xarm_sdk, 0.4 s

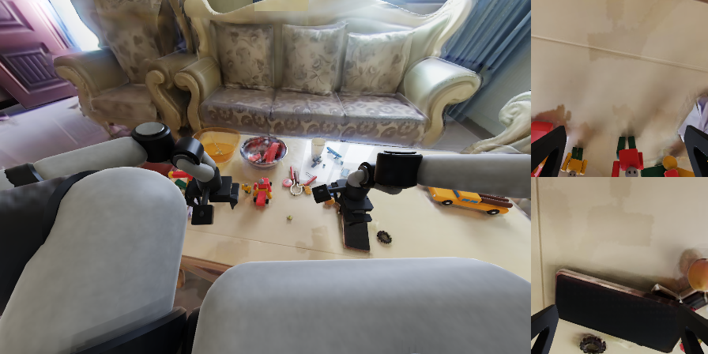R 344 -184 94, -1 -1 -100, 100 0 -1, 89. L 349 197 130, -1 4 -100, -2 100 4, 89. Base. Camera 65 61 538, 70 -2 -72, -2 -100 0
right.set_servo_cartesian([344.5, -184.5, 93.9, -179.6, 0.7, 89.7])
right.set_gripper_position(841)
left.set_servo_cartesian([349.1, 197.2, 129.8, 177.7, -0.5, -178.6])
left.set_gripper_position(844)
base.move(0.0, 0.0, 0.0)

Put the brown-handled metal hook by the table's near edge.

right.set_servo_cartesian([376.1, -169.3, 94.9, -178.6, 0.4, 100.0])
right.set_gripper_position(201)
